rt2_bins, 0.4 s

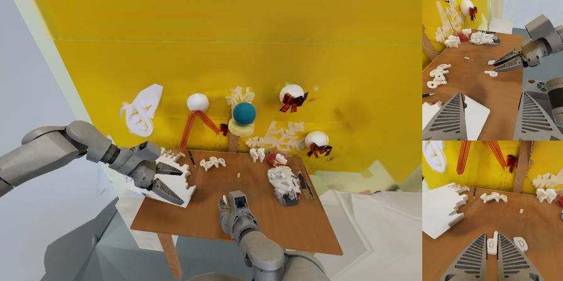R 451 -33 56, 82 17 -54, 20 -98 0, 22. L 444 135 150, 11 -69 -72, -99 -16 0, 119. Base. Camera 48 24 646, 81 0 -59, 0 -100 0

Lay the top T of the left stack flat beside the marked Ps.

0 127 128 127 128 129 128 208 128 128 128 128 128 128 3 128 128 128
